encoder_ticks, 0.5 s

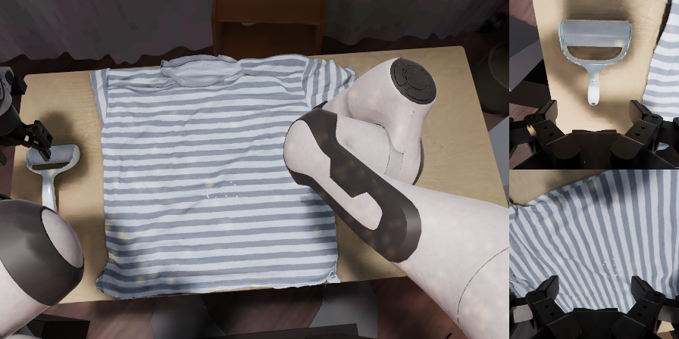R joints 7 -14 4 -147 29 141 54, 450 -76 229, 11 32 -94, -94 34 0, 85. L joints 30 30 -4 -98 11 111 -25, 521 501 147, -31 1 -95, 1 -100 -1, 85. Camera 152 43 1004, 33 -3 -94, -10 -100 0
2133,1894,2088,371,2381,3648,2662,85,2384,2385,2005,936,2172,3306,1763,85

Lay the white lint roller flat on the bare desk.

2133,1894,2088,371,2381,3649,2662,85,2390,2376,2001,923,2168,3320,1768,85
